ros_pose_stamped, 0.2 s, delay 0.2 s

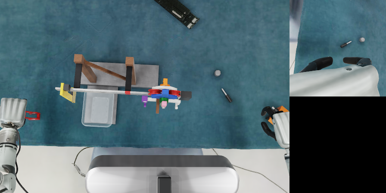R 324 -380 187, 32 43 -85, 92 8 39, 21, tips 2 105 107, -9 122 136, -14 82 80, -29 82 69, -48 84 66. L 350 456 96, 0 0 -100, 100 4 0, 26, tips -5 97 111, 14 118 137, 14 82 75, 29 81 63, 47 85 58. Camera 218 13 1135, 19 0 -98, 0 -100 0
right_pose: {position: {x: 0.3242, y: -0.3801, z: 0.1872}, orientation: {x: -0.619, y: -0.735, z: -0.276, w: 0.017}}
right_gripper: {position: 0.0205}
right_thumb: {thumb_x: 0.0020, thumb_y: 0.1046, thumb_z: 0.1074}
right_index: {index_x: -0.0094, index_y: 0.1223, index_z: 0.1361}
right_middle: {middle_x: -0.0137, middle_y: 0.0822, middle_z: 0.0800}
right_ring: {ring_x: -0.0291, ring_y: 0.0819, ring_z: 0.0687}
right_little: {little_x: -0.0482, little_y: 0.0843, little_z: 0.0660}
left_pose: {position: {x: 0.3497, y: 0.4561, z: 0.0956}, orientation: {x: 0.693, y: 0.721, z: 0.000, w: 0.001}}
left_gripper: {position: 0.0258}
left_thumb: {thumb_x: -0.0046, thumb_y: 0.0971, thumb_z: 0.1110}
left_index: {index_x: 0.0136, index_y: 0.1183, index_z: 0.1367}
left_middle: {middle_x: 0.0138, middle_y: 0.0821, middle_z: 0.0755}
left_ring: {ring_x: 0.0288, ring_y: 0.0813, ring_z: 0.0635}
left_little: {little_x: 0.0468, little_y: 0.0852, little_z: 0.0582}

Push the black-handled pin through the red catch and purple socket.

right_pose: {position: {x: 0.3242, y: -0.3803, z: 0.1872}, orientation: {x: -0.619, y: -0.735, z: -0.276, w: 0.017}}
right_gripper: {position: 0.0272}
right_thumb: {thumb_x: 0.0022, thumb_y: 0.1050, thumb_z: 0.1066}
right_index: {index_x: -0.0094, index_y: 0.1215, index_z: 0.1358}
right_middle: {middle_x: -0.0136, middle_y: 0.0822, middle_z: 0.0798}
left_pose: {position: {x: 0.3239, y: 0.3983, z: 0.1128}, orientation: {x: 0.702, y: 0.695, z: -0.065, w: 0.143}}
left_gripper: {position: 0.0100}
